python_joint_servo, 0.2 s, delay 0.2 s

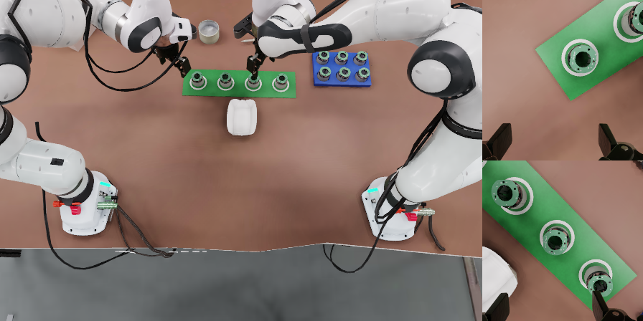R joints 22 24 26 -105 -10 124 7, 425 -77 156, -5 -1 -100, 73 -69 -3, 85. L joints -11 5 -25 -135 3 139 -2, 418 242 144, 0 0 -100, -56 -83 0, 85. Camera -238 3 1142, 31 -1 -95, 2 -100 1
right.servo_j([0.376, 0.427, 0.459, -1.841, -0.183, 2.161, 0.121])
right.gripper.move(0.085)
left.servo_j([-0.189, 0.088, -0.433, -2.357, 0.053, 2.421, -0.043])
left.gripper.move(0.085)

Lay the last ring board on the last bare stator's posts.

finish()
